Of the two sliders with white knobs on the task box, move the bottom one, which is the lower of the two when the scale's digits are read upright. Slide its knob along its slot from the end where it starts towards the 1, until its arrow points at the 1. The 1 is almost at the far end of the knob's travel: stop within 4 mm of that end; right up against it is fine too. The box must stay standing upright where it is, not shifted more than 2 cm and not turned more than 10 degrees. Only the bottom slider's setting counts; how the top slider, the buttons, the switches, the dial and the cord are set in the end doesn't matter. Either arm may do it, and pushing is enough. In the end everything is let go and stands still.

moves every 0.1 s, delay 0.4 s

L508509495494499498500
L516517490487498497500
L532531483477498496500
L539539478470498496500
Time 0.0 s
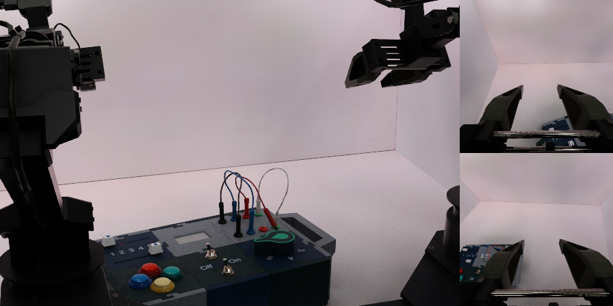C520 R557570536454558567586510550069 L436565508485545588597492521069

L542545477465497496500
L541546476464496495500
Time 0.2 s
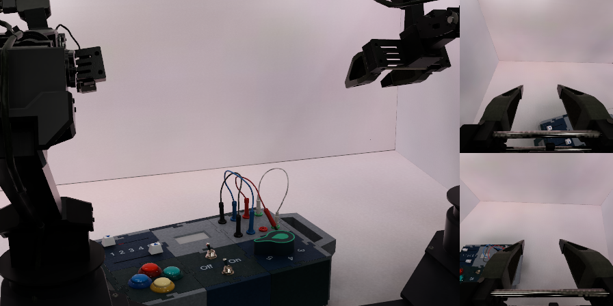C520 R557570536454558567586510550069 L437568506485550585596488524069

L539551477463495494500
L539553477464494492500
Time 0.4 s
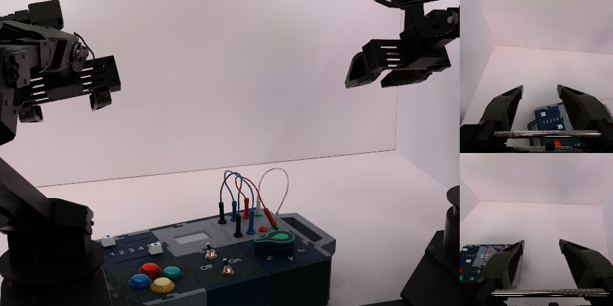C520 R557570536454558567586510550069 L446577501488568572595486529069

L535552481466494491500
L532550484469494490500
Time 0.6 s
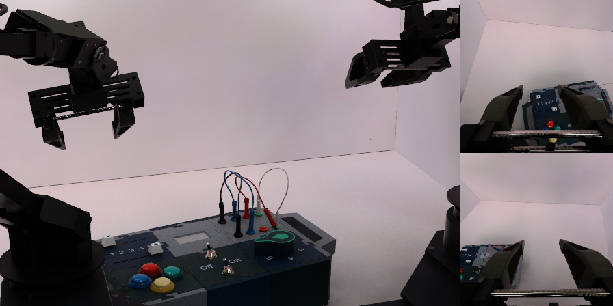C520 R557570536454558567586510550069 L453587497489583555594491534069

L523538491477495492500
L514526497484496494500
